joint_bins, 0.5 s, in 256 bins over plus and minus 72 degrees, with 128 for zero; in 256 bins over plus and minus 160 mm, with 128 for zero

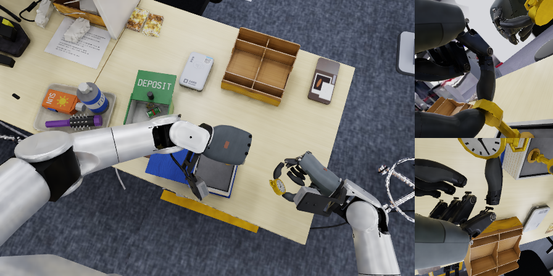R joints -21 -23 27 -78 23 40 -32, 344 -156 133, -43 65 -63, 73 66 18, 39, tips 22 89 50, 6 152 133, -22 86 78, -43 102 81, -63 119 75. L joints -53 4 -76 -59 -69 -2 -35, 382 -11 113, 33 -14 -93, 6 99 -13, 7, tips 21 -61 65, 13 -123 129, -18 -102 59, -38 -117 64, -56 -130 67. Camera 195 -10 851, 28 9 -96, 29 -96 0

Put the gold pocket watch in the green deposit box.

126 125 133 128 123 124 130 0 128 128 128 128 128 128 128 128 128 128 128 128 128 128 128 134 151 143 97 144 108 140 0 128 128 128 128 128 128 128 128 128 128 128 128 128 128 128
